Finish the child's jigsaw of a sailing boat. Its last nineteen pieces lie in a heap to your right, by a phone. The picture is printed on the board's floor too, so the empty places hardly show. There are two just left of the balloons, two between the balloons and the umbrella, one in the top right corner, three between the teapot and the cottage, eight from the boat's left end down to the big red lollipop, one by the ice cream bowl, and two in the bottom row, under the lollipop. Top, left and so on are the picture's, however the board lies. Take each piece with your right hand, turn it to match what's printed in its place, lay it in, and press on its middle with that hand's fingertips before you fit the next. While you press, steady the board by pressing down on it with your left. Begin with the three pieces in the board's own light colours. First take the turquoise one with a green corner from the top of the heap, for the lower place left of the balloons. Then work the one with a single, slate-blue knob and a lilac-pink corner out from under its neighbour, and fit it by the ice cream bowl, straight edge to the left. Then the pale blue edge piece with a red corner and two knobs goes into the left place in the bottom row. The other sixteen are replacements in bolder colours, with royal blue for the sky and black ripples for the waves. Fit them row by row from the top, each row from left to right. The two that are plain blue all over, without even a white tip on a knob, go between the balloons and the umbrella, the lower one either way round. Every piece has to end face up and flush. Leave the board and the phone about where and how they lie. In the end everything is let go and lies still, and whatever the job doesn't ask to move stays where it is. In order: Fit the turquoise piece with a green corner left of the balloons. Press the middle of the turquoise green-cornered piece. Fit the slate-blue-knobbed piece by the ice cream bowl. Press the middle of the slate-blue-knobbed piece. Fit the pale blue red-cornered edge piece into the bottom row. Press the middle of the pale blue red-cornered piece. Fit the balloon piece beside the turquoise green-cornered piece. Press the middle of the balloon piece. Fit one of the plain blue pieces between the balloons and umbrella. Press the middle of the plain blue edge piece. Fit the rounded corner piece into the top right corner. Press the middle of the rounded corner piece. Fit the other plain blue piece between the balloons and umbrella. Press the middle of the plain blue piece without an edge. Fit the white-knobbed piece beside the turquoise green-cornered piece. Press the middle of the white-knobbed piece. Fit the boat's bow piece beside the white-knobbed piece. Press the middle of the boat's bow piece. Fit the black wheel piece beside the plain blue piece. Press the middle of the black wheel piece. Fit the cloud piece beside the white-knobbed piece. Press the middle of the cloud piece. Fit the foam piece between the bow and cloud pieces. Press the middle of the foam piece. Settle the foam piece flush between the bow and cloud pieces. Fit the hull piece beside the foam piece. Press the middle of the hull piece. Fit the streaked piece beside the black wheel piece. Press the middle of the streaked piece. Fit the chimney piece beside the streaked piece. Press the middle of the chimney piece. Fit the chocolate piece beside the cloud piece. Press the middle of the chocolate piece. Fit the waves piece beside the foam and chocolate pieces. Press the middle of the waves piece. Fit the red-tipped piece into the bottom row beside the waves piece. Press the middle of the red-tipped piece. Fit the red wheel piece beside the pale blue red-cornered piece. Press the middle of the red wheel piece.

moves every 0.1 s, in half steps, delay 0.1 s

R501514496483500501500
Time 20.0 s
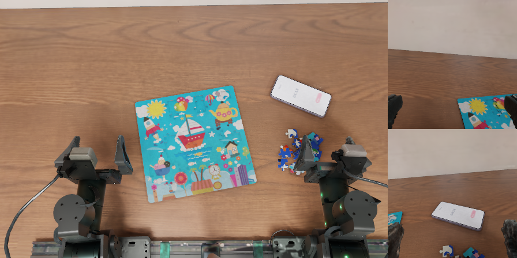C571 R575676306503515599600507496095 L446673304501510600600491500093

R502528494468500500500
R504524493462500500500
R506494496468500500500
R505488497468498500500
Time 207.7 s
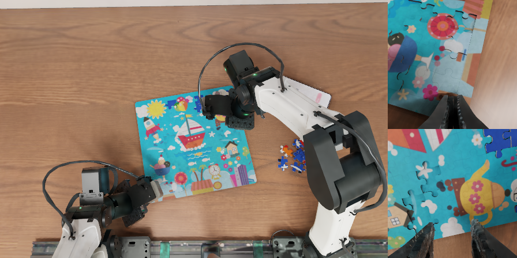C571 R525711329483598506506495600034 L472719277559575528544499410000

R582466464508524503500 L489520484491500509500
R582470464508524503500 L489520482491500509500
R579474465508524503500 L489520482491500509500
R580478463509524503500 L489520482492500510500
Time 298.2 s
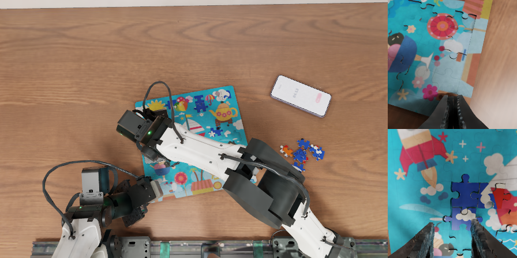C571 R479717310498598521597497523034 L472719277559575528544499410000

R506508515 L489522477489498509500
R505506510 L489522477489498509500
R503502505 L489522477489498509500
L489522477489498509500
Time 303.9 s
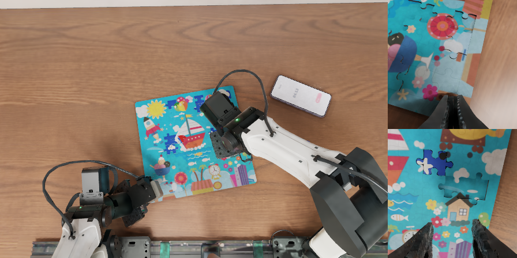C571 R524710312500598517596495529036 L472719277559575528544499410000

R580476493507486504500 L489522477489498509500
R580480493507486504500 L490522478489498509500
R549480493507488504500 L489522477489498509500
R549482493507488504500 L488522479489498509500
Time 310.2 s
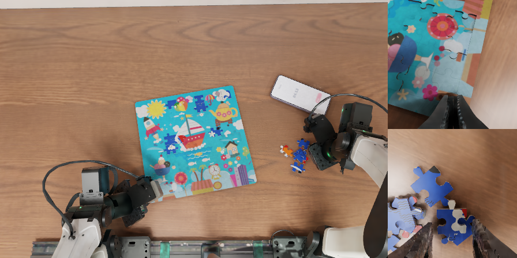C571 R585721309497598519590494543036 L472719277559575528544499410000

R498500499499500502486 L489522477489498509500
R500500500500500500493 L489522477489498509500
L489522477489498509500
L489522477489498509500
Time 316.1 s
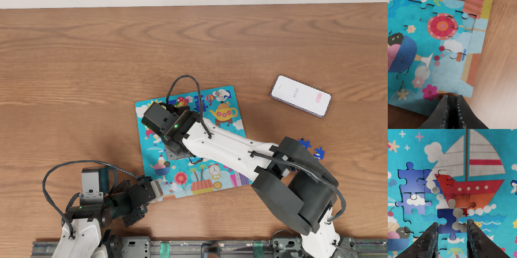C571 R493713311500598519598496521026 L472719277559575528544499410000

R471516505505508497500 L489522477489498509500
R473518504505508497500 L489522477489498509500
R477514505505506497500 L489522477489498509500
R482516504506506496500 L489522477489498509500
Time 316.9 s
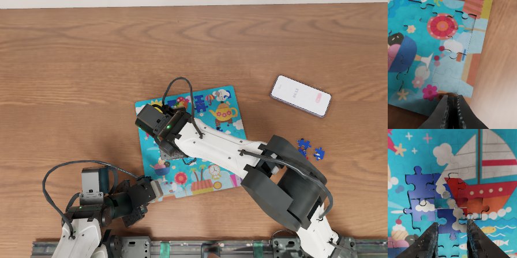C571 R490715311500598518599497517026 L472719277559575528544499410000

R490516505506502496500 L489522477489498509500
R490512505506502496500 L489522477489498509500
R488512504506502496500 L489522477489498509500
R488512504505502497500 L489522477489498509500
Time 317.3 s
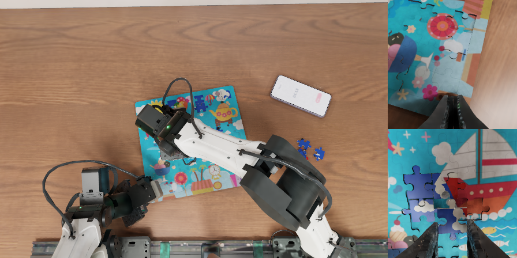C571 R490716310501598518599496517026 L472719277559575528544499410000

R490508505 L489522477489498509500
R491502508 L489522477489498509500
R494498506 L489522477489498509500
R497500503 L489522477489498509500
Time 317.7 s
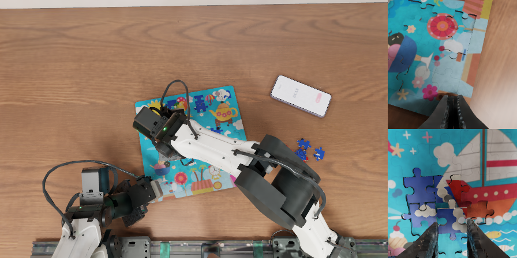C571 R489717311502598520599494516026 L472719277559575528544499410000

L489522477489498509500
L489522477489498509500
L489522477489498509500
L489522477489498509500
R501504498 L489522477489498509500
R499508497 L489522477489498509500
R499510496 L489522477489498509500
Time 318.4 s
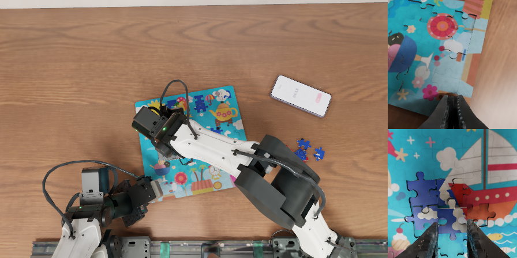C571 R489717311502598521599495516026 L472719277559575528544499410000

R500512494500498500500 L489522477489498509500
R502510494 L489522477489498509500
R507512492 L489522477489498509500
R513512492 L489522477489498509500
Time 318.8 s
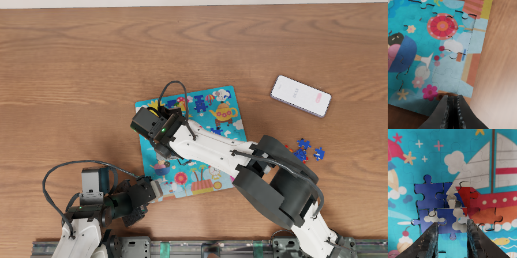C571 R487718312500598522599497516026 L472719277559575528544499410000

R514512490497498495500 L489522477489498509500
R514514490496498494500 L489522477489498509500
R514514490496498494500 L489522477489498509500
R514512490497498495500 L489522477489498509500
R513510492 L489522477489498509500
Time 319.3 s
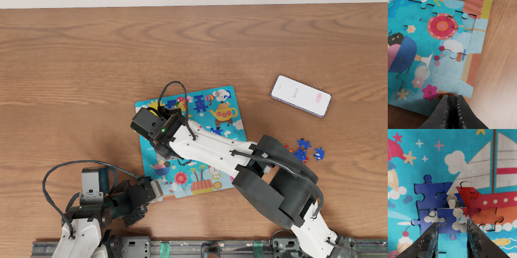C571 R487718312500598522599496516026 L472719277559575528544499410000

R508506494 L489522477489498509500
L489522477489498509500
L489522477489498509500
L489522477489498509500
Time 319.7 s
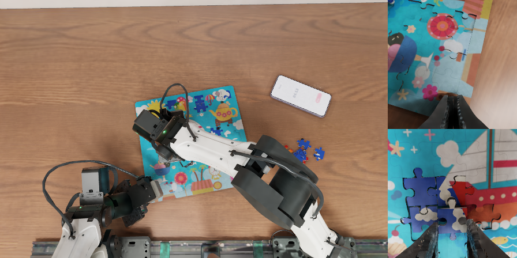C571 R489720310502598520599495516026 L472719277559575528544499410000

L489522477489498509500
L489522477489498509500
R497496501 L490522478489498509500
R497496501 L489522477489498509500
R497496501 L488522479489498509500
R499496502 L488522479489498509500
R499496502 L489522477489498509500
R501496504 L489522477489498509500
R501496504 L489522477489498509500
R503496505500502500500 L489522477489498509500
R503496505 L489522477489498509500
R502496507 L489522477489498509500
R503496505 L489522477489498509500
R503496505 L489522477489498509500
R503496505 L489522477489498509500
R503496505 L489522477489498509500
R501496504 L489522477489498509500
R501496504 L489522477489498509500
R499496504 L489522477489498509500
R497496503 L489522477489498509500
R497496503 L489522477489498509500
R497496503 L489522477489498509500
R497496503 L489522477489498509500
R497498503 L489522477489498509500
R497498503 L489522477489498509500
R497496503 L489522477489498509500
R497498501 L489522477489498509500
L489522477489498509500
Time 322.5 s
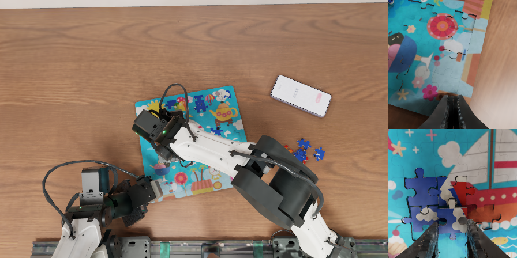C571 R489719311502598521598495517026 L472719277559575528544499410000

L489522477489498509500
L489522477489498509500
R500500500500500500514 L489522477489498509500
R501500498500500500509 L489522477489498509500
R500496500 L489522477489498509500
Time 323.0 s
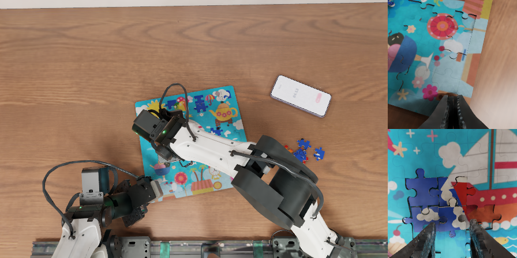C571 R489719311502598521598495517034 L472719277559575528544499410000

R499490502499500504500 L489522477489498509500
R496490507 L489522477489498509500
R492490512 L489522477489498509500
R492490512 L489522477489498509500
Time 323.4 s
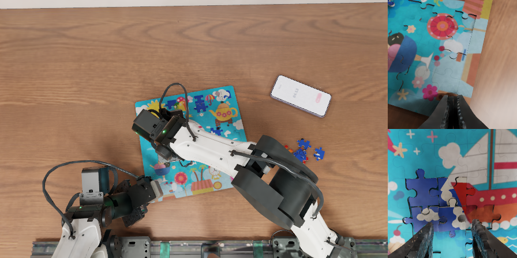C571 R488719311501598521598495517036 L472719277559575528544499410000

R492496510 L489522477489498509500
R495504509 L489522477489498509500
R496506505 L489522477489498509500
R502514501 L489522477489498509500
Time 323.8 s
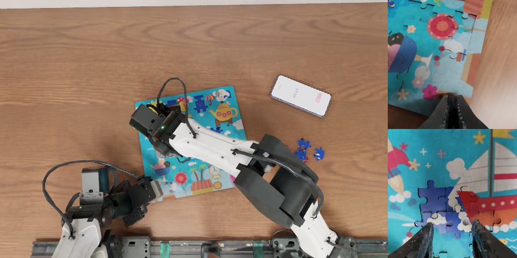C571 R486716313499597523599497516036 L472719277559575528544499410000

R505518497494498498500 L489522477489498509500
R506518496495498496500 L489522477489498509500
R506518496495498496500 L489522477489498509500
R506516496494498498500 L489522477489498509500
R503512497 L489522477489498509500
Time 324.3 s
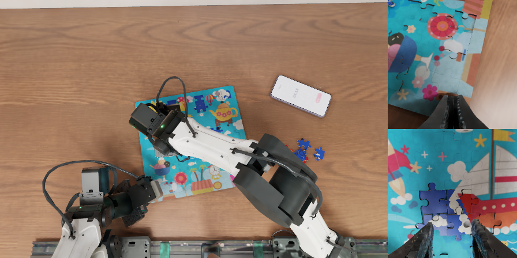C571 R486717314500597522599497516036 L472719277559575528544499410000

R503508497 L489522477489498509500
R503506497 L489522477489498509500
R501504496 L489522477489498509500
R503504497 L489522477489498509500
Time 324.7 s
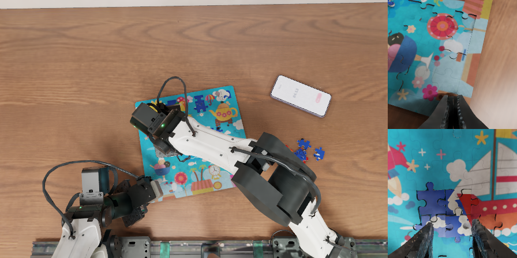C571 R486717314500598521598497517036 L472719277559575528544499410000

L489522477489498509500
R503502499 L488522479489498509500
R505502497 L489522477489498509500
R503502499 L489522477489498509500
L489522477489498509500
R503502499 L489522477489498509500
R503502499 L489522477489498509500
L489522477489498509500
L489522477489498509500
R503502499501500498465 L489522477489498509500
R503502499501500498465 L489522477489498509500
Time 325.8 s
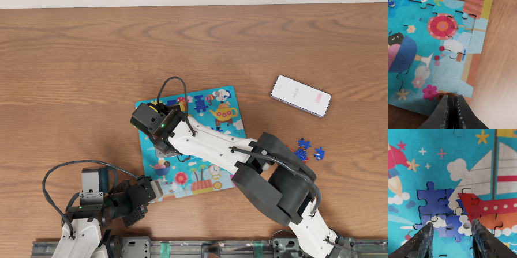C571 R486717313499598521598497517024 L472719277560575528544499410000

R503502499501500498488 L489522477489498509500
L489522477489498509500
L489522477489498509500
L489522477489498509500
R500504500 L489522477489498509500
R497508501 L488522479489498509500
R498510499499500497500 L489522477489498509500
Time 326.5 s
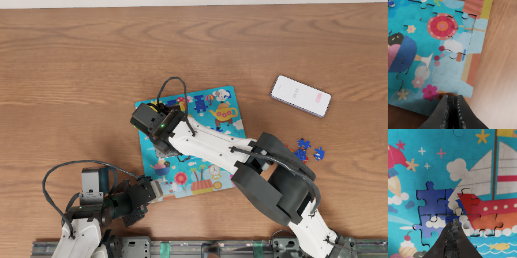C571 R487718313500598520598497517000 L472719277560575528544499410000

R500508500 L489522477489498509500
R497504501 L489522477489498509500
R497502501500500500500 L489522477489498509500
R503508499 L489522477489498509500
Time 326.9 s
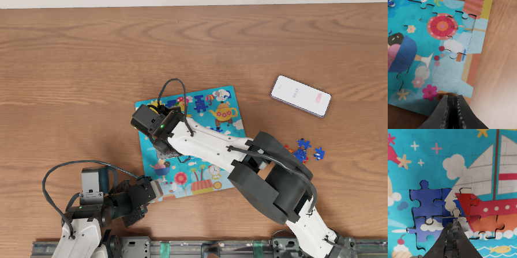C571 R487720313502598519598495517000 L472719277560575528544499410000

R505512497499500497500 L489522477489498509500
R508518496497500497500 L489522477489498509500
R508524494496500494500 L489522477489498509500
R510526495496500494500 L489522477489498509500
R511528493496500494500 L489522477489498509500
R511528493496500494500 L489522477489498509500
R511528493496500494500 L489522477489498509500
R511528493496500494500 L489522477489498509500
R511528493496500494500 L489522477489498509500
R511528493496500494500 L489522477489498509500
R511528493496500494500 L489522477489498509500
R511528493496500494500 L489522477489498509500
R511528493496500494500 L489522477489498509500
R511528493496500494500 L489522477489498509500
R511528493496500494500 L489522477489498509500
R511528493496500494500 L489522477489498509500
R511528493496500494500 L489522477489498509500
R511528493496500494500 L489522477489498509500
R503510497499500497500 L489522477489498509500
R497492501501500503500 L489522477489498509500
R494476504504500506500 L489522477489498509500
R489462507506500508500 L489522477489498509500
R489452509507500511500 L489522477489498509500
R486442510508500513500 L489522477489498509500
R491450501508500509536 L489522477489498509500
R496456492504500506536 L489522477489498509500
R499460489503500503521 L489522477489498509500
R497460489 L489522477489498509500
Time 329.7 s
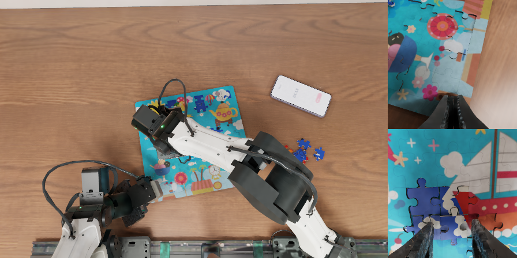C571 R488720312503598518598494517035 L472719277560575528544499410000

R494462492504502506500 L489522477489498509500
R494462492504502506500 L489522477489498509500
R491466495504502506500 L489522477489498509500
R489472496504500506500 L489522477489498509500
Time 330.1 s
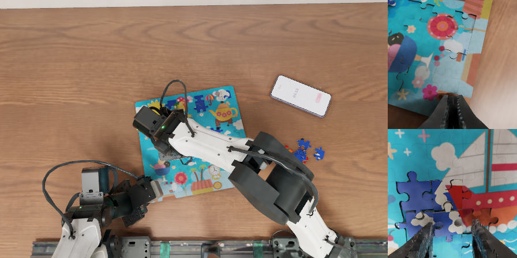C571 R490720311504598517598493517036 L472719277560575528544499410000

R489474496506500506500 L489522477489498509500
R489476496506500508500 L489522477489498509500
R491476495504500506500 L489522477489498509500
R491476495504500506500 L489522477489498509500
R491476495504500506500 L489522477489498509500
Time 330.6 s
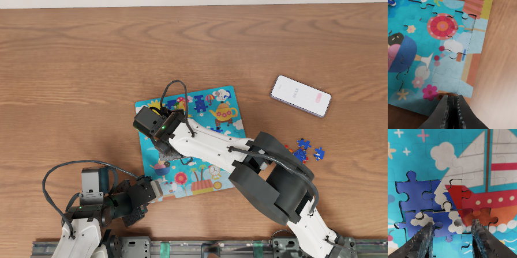C571 R490720311504598517598493517036 L472719277560575528544499410000

R491476495504500506500 L489522477489498509500
R491476495504500506500 L489522477489498509500
R491476495504500506500 L489522477489498509500
R488478498504500506500 L489522477489498509500
R489478503504500506500 L489522477489498509500
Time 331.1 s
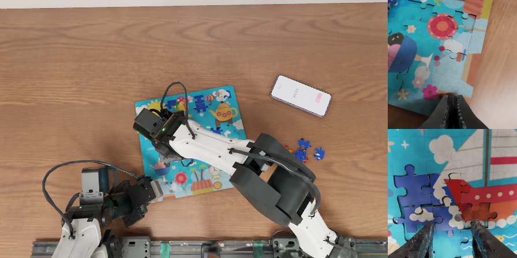C571 R490720310504598518598493517036 L472719277560575528544499410000

R492482506 L489522477489498509500
R494488506 L489522477489498509500
R496494505 L489522477489498509500
R496496505 L489522477489498509500
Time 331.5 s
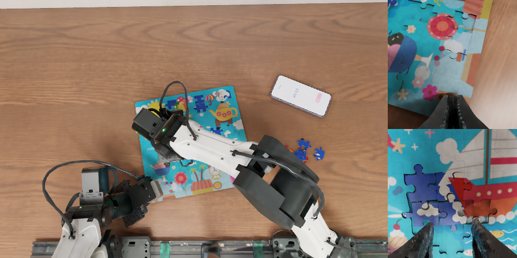C571 R489718310503598519598494517036 L472719277560575528544499410000

R497498503 L489522477489498509500
R497498503 L489522477489498509500
R497498503 L489522477489498509500
R497498503 L489522477489498509500
R497498503 L489522477489498509500
R497498503 L489522477489498509500
R497498503 L489522477489498509500
R497498503 L488522479489498509500
R497498503 L489522477489498509500
R501502504500494500500 L489522477489498509500
R503508505499490502500 L489522477489498509500
R505510504500488500500 L489522477489498509500
R509516497499490497500 L489522477489498509500
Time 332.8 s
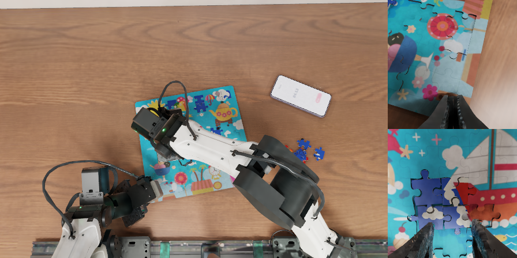C571 R488718311500598521598496518036 L472719277560575528544499410000

R515524492495492496500 L488522479489498509500
R518524489496496494500 L489522477489498509500
R521522488494496494500 L489522477489498509500
R521520488494498494500 L490522478489498509500
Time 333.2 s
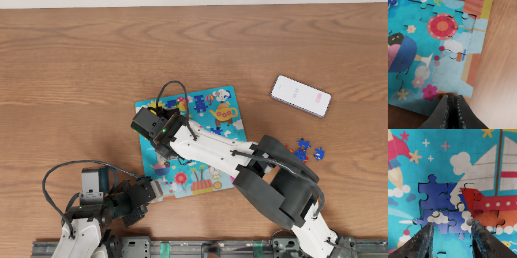C571 R487718312498598522598497521036 L472719277560575528544499410000

R520520490494498494500 L489522477489498509500
R520520490494498494500 L488522479489498509500
R518520489494498494500 L488522479489498509500
R516518490496498494500 L489522477489498509500
R511512493 L489522477489498509500
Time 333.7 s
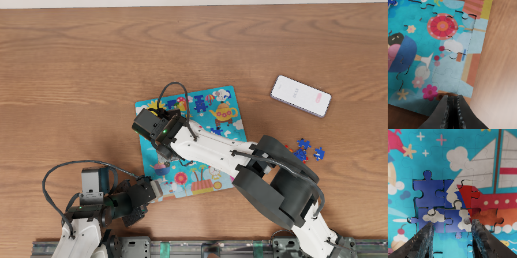C571 R488719311500598521598496522036 L472719277560575528544499410000

R508510496 L489522477489498509500
R504506499 L489522477489498509500
R503504499 L489522477489498509500
R503504499 L489522477489498509500
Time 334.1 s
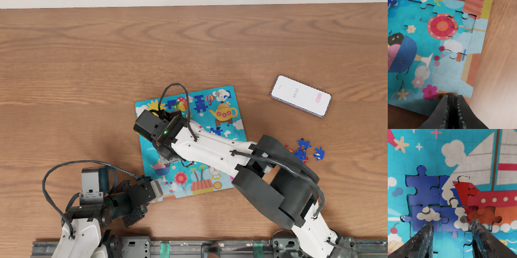C571 R489720311501598520597495522036 L472719277560575528544499410000

L489522477489498509500
L489522477489498509500
L489522477489498509500
L489522477489498509500
R500502500500500500489 L489522477489498509500
R500502500500500500489 L489522477489498509500
R500502500500500500494 L489522477489498509500
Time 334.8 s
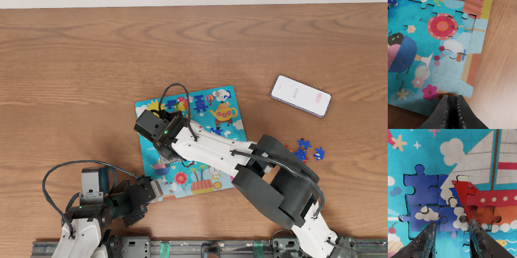C571 R489720310501598520597495522028 L472719277560575528544499410000

L489522477489498509500
L489522477489498509500
L489522477489498509500
R500500500500500500510 L489522477489498509500
R500500500498500499510 L489522477489498509500
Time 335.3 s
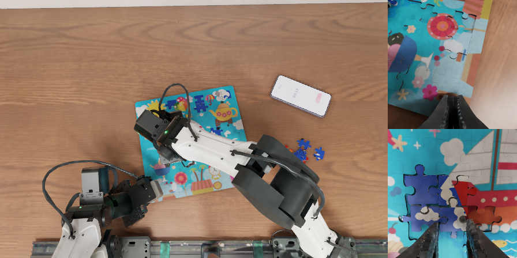C571 R489720310501598520597495522028 L472719277560575528544499410000

R500500500498500499506 L489522477489498509500
L489522477489498509500
L489522477489498509500
L489522477489498509500
R495488503501500503500 L489522477489498509500
R492476506504500506500 L490522478489498509500
R488478511504500506500 L489522477489498509500
R487480513 L488522479489498509500
R485482518 L488522479491498509500
R482484522503500503500 L489522477489498509500
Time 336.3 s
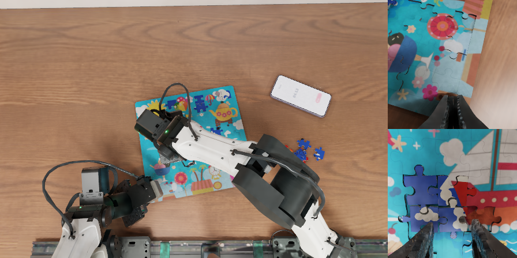C571 R489720311500598520597495522035 L472719277560575528544499410000

R481484519 L489522477489498509500
R485492514 L489522477489498509500
R491498508 L489522477489498509500
R491498508 L489522477489498509500
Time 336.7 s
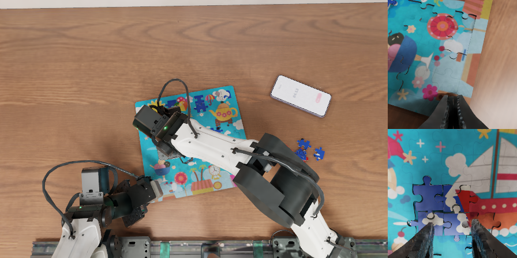C571 R488718312499598521597496522035 L472719277560575528544499410000

R491496508 L489522477489498509500
R491496508 L489522477489498509500
R492496506 L489522477489498509500
R496498505 L489522477489498509500
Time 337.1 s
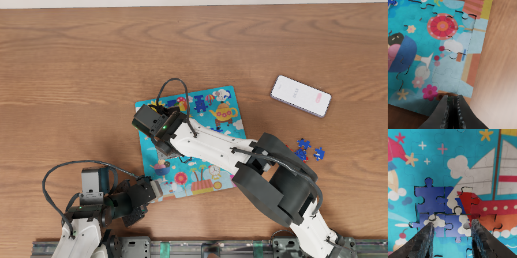C571 R487718313499598521597496522035 L472719277560575528544499410000

L489522477489498509500
L489522477489498509500
L489522477489498509500
L489522477489498509500
L489522477489498509500
R505494491498498499495 L489522477489498509500
R509490484499498497495 L489522477489498509500
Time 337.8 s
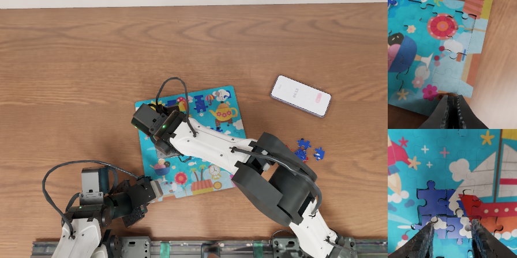C571 R487718313499598521597496522034 L472719277560575528544499410000

R511488478499496497500 L489522477489498509500
R509484478 L489522477489498509500
R513482475 L489522477489498509500
R514482477 L489522477489498509500
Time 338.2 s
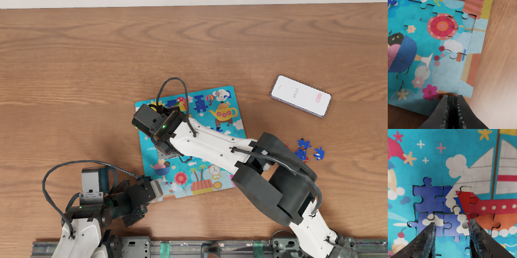C571 R488718313500598520597495523031 L472719277560575528544499410000

R511484480 L489522477489498509500
R506488483 L489522477489498509500
R506490483 L489522477489498509500
R506492483 L489522477489498509500
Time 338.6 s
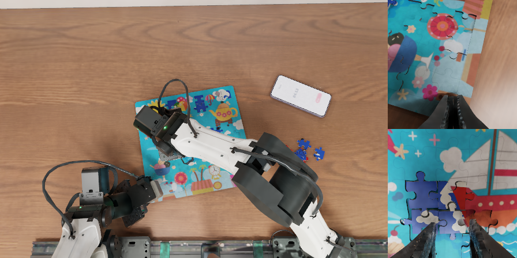C571 R489719312502598519597494523031 L472719277560575528544499410000

R503488486 L489522477489498509500
R503488486 L489522477489498509500
R501486485 L489522477489498509500
R501486485 L489522477489498509500
R500486487 L489522477489498509500
R500486487 L489522477489498509500
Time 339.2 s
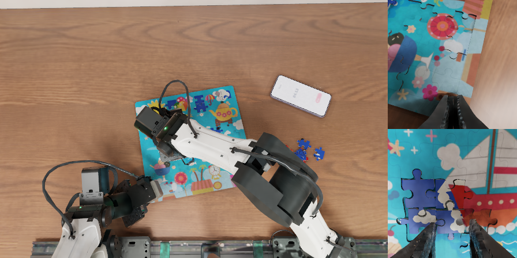C571 R490720311502598519597494523031 L472719277560575528544499410000

R499484489 L489522477489498509500
R496486492 L489522477489498509500
R497492497 L489522477489498509500
L489522477489498509500
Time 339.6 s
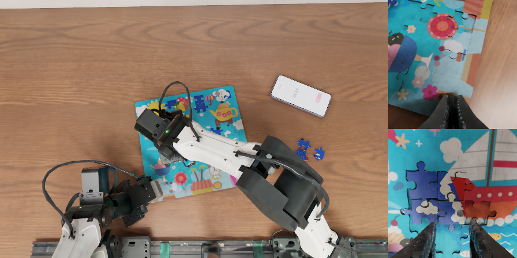C571 R489718310500598520597495524031 L472719277560575528544499410000

R503502499 L489522477489498509500
L489522477489498509500
L489522477489498509500
L489522477489498509500
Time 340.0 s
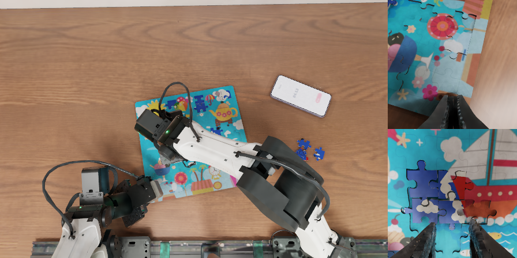C571 R490718310500598520597495524031 L472719277560575528544499410000

L490522480489498509500
R499506502 L489522477489498509500
R497512501 L489522477489498509500
R500512500 L489522477491498509500
R503518499 L489522477489498509500
R503524497 L489522477489498509500
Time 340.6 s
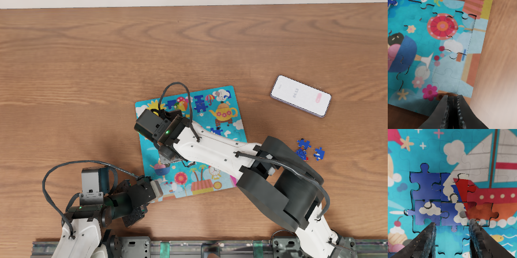C571 R489718310499598520597496524031 L472719277560575528544499410000

R503522497 L489522477489498509500
R506520496 L490522480489498509500
R505518497 L489522477489498509500
R505518497 L489522477489498509500
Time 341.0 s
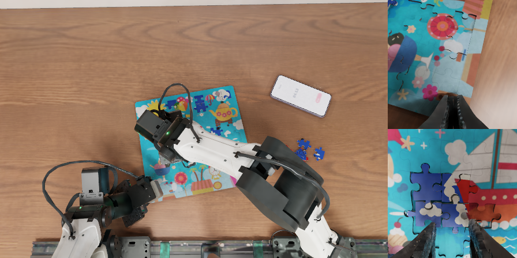C571 R489719310499598521597496524031 L472719277560575528544499410000

R505518497 L489522477489498509500
R505518497 L489522477489498509500
R505518497 L489522477489498509500
R505518497 L489522477489498509500
R505516497 L489522477489498509500
R504512499 L489522477489498509500
R502506501 L489522477489498509500
L489522477489498509500
